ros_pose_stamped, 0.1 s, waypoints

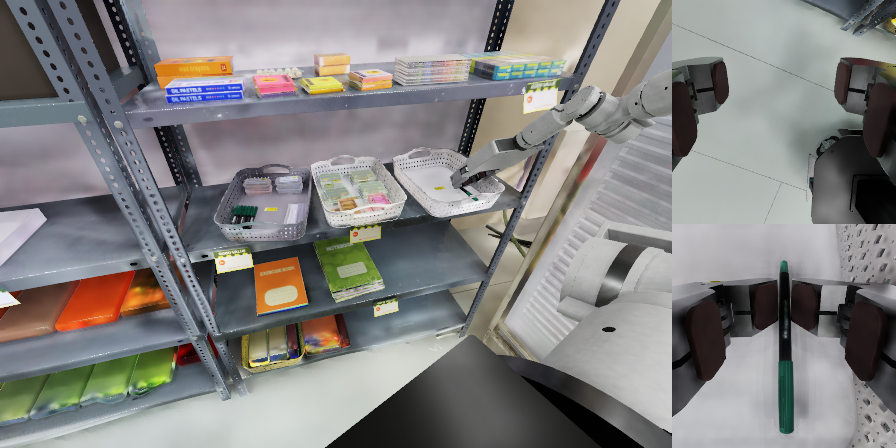R 567 -879 25, 60 -18 -78, -33 -94 -3, 18. L 450 435 -68, 28 -2 -96, 1 -100 3, 102. Base. Head -33 38. Camera 46 -33 545, 67 -42 -61, -54 -84 -1
right_pose: {position: {x: 0.5675, y: -0.8790, z: 0.0250}, orientation: {x: 0.929, y: -0.161, z: 0.331, w: 0.042}}
right_gripper: {position: 0.0178}
left_pose: {position: {x: 0.4502, y: 0.4349, z: -0.0680}, orientation: {x: 0.990, y: 0.008, z: 0.143, w: 0.012}}
left_gripper: {position: 0.1020}
base: {forward: 0.0000, left: 0.0000, turn_left: 0.000}
head: {pan: -0.576, tilt: 0.665}

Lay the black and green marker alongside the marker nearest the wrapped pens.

right_pose: {position: {x: 0.5681, y: -0.8801, z: 0.0364}, orientation: {x: 0.928, y: -0.165, z: 0.332, w: 0.042}}
right_gripper: {position: 0.0174}
left_pose: {position: {x: 0.4511, y: 0.4346, z: -0.0676}, orientation: {x: 0.989, y: 0.007, z: 0.144, w: 0.012}}
base: {forward: 0.0000, left: 0.0000, turn_left: 0.001}
head: {pan: -0.572, tilt: 0.665}
